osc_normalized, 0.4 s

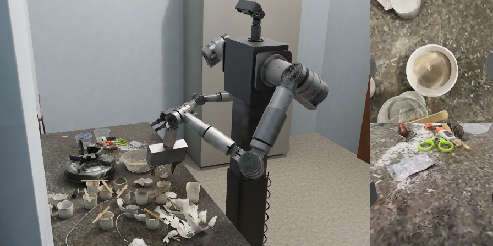R 359 -413 73, 91 2 -42, 0 -100 -3, 80. L 496 175 99, 4 -41 -91, -100 -9 0, 78. Camera 945 1676 887, -32 -88 -34, -94 34 0

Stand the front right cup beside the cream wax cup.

[0.000, 0.000, 0.000, 0.000, 0.000, 0.000, -1.00, -0.010, -0.008, -0.175, -0.002, -0.002, -0.002, -0.96]
